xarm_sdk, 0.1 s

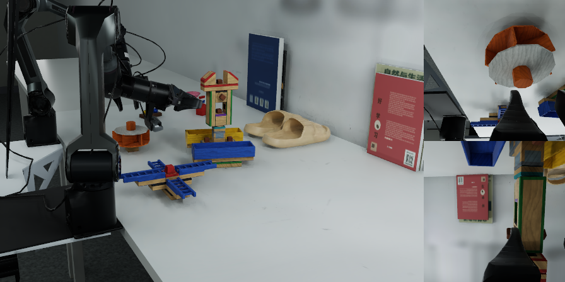R 330 -50 162, 95 -12 -27, 12 99 -1, 47. L 208 131 124, 1 -48 -88, 100 -3 3, 40. Camera -200 -1169 451, 44 84 -30, 89 -46 1
right.set_servo_cartesian([329.8, -49.7, 161.9, -178.6, 74.2, 174.2])
right.set_gripper_position(404)
left.set_servo_cartesian([208.3, 130.8, 124.1, 178.4, 28.9, 87.3])
left.set_gripper_position(341)

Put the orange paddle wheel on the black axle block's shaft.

right.set_servo_cartesian([329.9, -50.5, 162.3, -178.5, 74.4, 174.0])
right.set_gripper_position(406)
left.set_servo_cartesian([204.7, 127.1, 117.2, 180.2, 29.4, 88.7])
left.set_gripper_position(340)
